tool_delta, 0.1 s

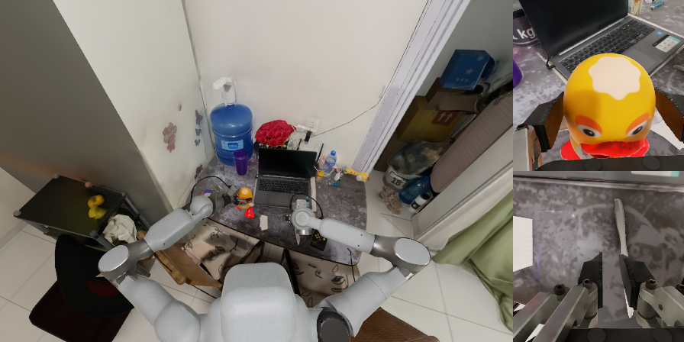R 177 1019 558, 2 90 44, 100 0 -5, 19. L -70 959 681, 61 54 58, 69 0 -73, 77. Camera 1130, -1 75 66, 100 1 0

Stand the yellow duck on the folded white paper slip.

R500500500500500500501 L510553511499501501459
